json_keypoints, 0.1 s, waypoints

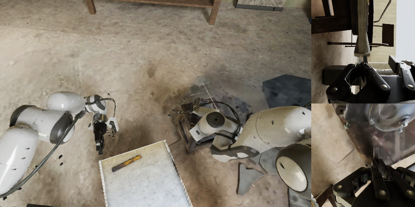R 525 -260 45, 33 -2 -94, -12 -99 -2, 11. L 350 288 53, -96 -27 1, 1 -2 100, 54. Camera 35 -45 978, 58 5 -81, 9 -100 0
{"right": {"points": [485.6, -257.5, 158.3, 527.0, -244.8, 45.3, 523.2, -276.1, 44.8]}, "left": {"points": [465.3, 320.3, 51.6, 350.3, 287.3, 89.7, 349.3, 288.5, 15.4]}}

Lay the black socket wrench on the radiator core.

{"right": {"points": [430.7, -209.4, 206.0, 472.9, -204.8, 93.3, 470.2, -224.6, 93.3]}, "left": {"points": [465.1, 320.6, 52.8, 349.7, 287.8, 89.7, 349.1, 289.4, 16.4]}}
